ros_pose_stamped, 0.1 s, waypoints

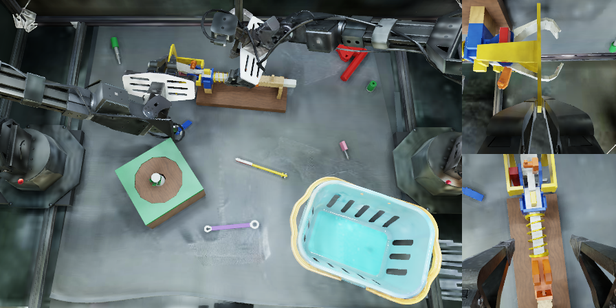R 217 17 108, 10 56 -82, 99 -16 1, 61. L 219 152 141, 88 -7 -47, 8 100 0, 4. Camera -248 -5 862, 32 2 -95, 2 -100 -2
right_pose: {position: {x: 0.2172, y: 0.0171, z: 0.1075}, orientation: {x: -0.727, y: -0.619, z: -0.231, w: 0.187}}
right_gripper: {position: 0.0612}
left_pose: {position: {x: 0.2194, y: 0.1525, z: 0.1409}, orientation: {x: 0.033, y: 0.858, z: -0.022, w: 0.512}}
left_gripper: {position: 0.0036}

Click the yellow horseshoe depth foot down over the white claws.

right_pose: {position: {x: 0.2165, y: 0.0173, z: 0.1072}, orientation: {x: -0.726, y: -0.619, z: -0.233, w: 0.189}}
right_gripper: {position: 0.0616}
left_pose: {position: {x: 0.2185, y: 0.1529, z: 0.1326}, orientation: {x: 0.038, y: 0.858, z: -0.023, w: 0.511}}
left_gripper: {position: 0.0000}
